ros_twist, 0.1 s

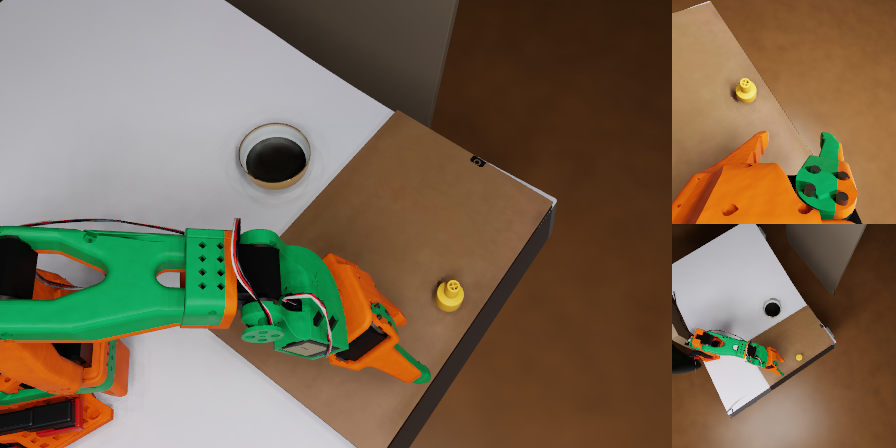R 267 0 71, 61 1 -79, 26 -95 18, 42. Camera 203 -145 544, 4 46 -89, 100 -7 0

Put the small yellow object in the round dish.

twist: {linear: {x: 0.027, y: 0.057, z: -0.017}, angular: {x: 0.27, y: 0.06, z: -0.12}}
gripper: {position: 0.041}
